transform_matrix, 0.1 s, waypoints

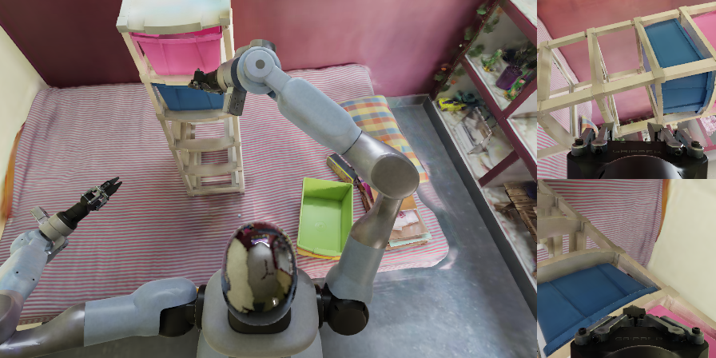R 553 200 725, 48 68 -56, -26 72 65, 0. L 397 475 454, 76 -65 0, -17 -20 97, 43. Camera -111 -1 1313, 52 -3 -86, -1 -100 2
right matrix: -0.836 -0.259 0.483 0.553 0.168 0.718 0.676 0.200 -0.522 0.646 -0.557 0.725; gripper: 0.000
left matrix: 0.626 -0.165 0.762 0.397 0.736 -0.200 -0.647 0.475 0.259 0.966 -0.003 0.454; gripper: 0.043

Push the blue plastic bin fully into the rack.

right matrix: -0.775 -0.378 0.506 0.578 0.121 0.697 0.706 0.203 -0.620 0.609 -0.495 0.773
left matrix: 0.626 -0.164 0.762 0.397 0.736 -0.196 -0.648 0.474 0.256 0.967 -0.002 0.453
